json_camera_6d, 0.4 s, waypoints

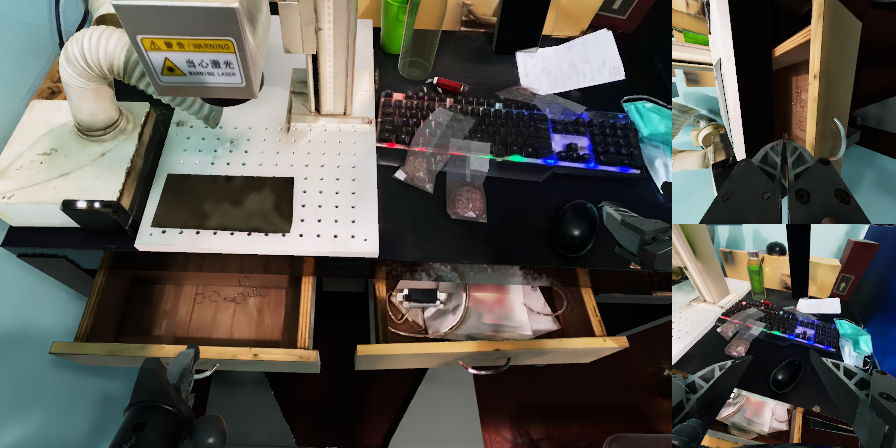R 344 -29 453, -15 -43 89, 97 -22 6, 82. L -193 169 535, 2 -45 89, -2 89 45, 0. Camera 518, 0 -48 -88
{"right": {"position": [0.344, -0.029, 0.453], "rotation": [-0.168, -0.874, -0.456, 0.974, -0.220, 0.061], "gripper": 0.082}, "left": {"position": [-0.193, 0.169, 0.535], "rotation": [1.000, 0.026, -0.009, -0.019, 0.893, 0.450], "gripper": 0.000}}

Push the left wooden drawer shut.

{"right": {"position": [0.344, -0.029, 0.453], "rotation": [-0.168, -0.874, -0.456, 0.974, -0.220, 0.061], "gripper": 0.082}, "left": {"position": [-0.211, 0.224, 0.577], "rotation": [1.000, 0.026, -0.010, -0.019, 0.896, 0.444], "gripper": 0.000}}
